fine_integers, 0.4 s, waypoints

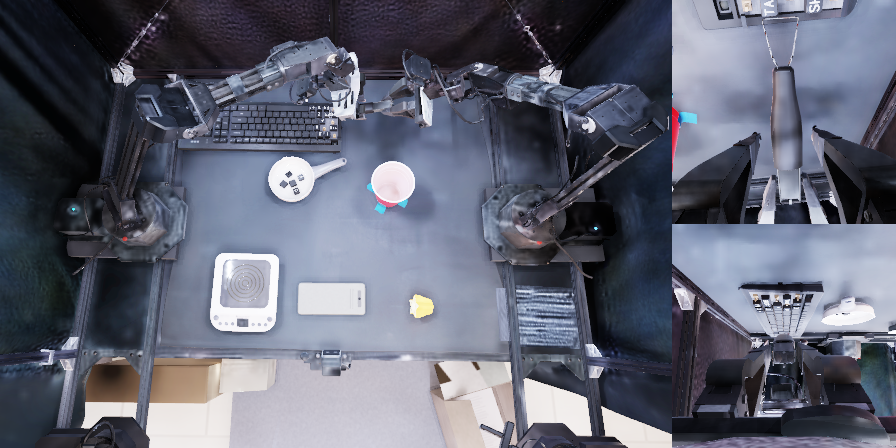R 263 -124 132, 2 85 -53, -100 2 0, 23. L 264 -65 119, 1 -33 -95, 100 -2 2, 41. Camera -254 -15 1004, 25 1 -97, 1 -100 -1
26335,-12372,13216,-15884,16236,8811,2326,26447,-6487,11851,20616,20095,-3282,4070

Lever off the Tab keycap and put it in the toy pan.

26338,-12643,13239,-16101,16429,8593,0,29142,-3995,14202,21388,20952,-2009,4194
